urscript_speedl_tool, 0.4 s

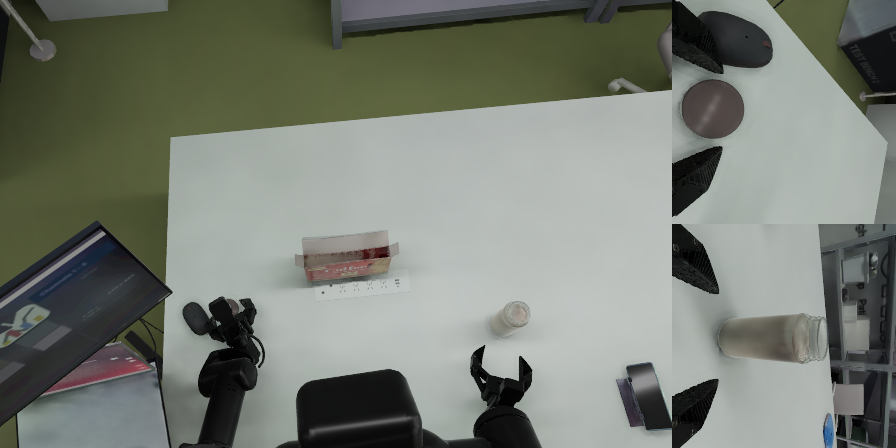R 435 1411 231, 28 38 88, 96 0 -30, 95. L -349 1458 351, -39 71 59, 84 0 54, 85. Camera 1468, -2 92 39, 100 2 0

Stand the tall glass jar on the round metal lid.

speedl(in_tool([0.032, 0.000, 0.136, 0.00, 0.00, 0.00]), a=5) # right
rq_move(0) # right
speedl(in_tool([0.000, 0.000, 0.000, 0.00, 0.00, 0.00]), a=5) # left
rq_move(26) # left
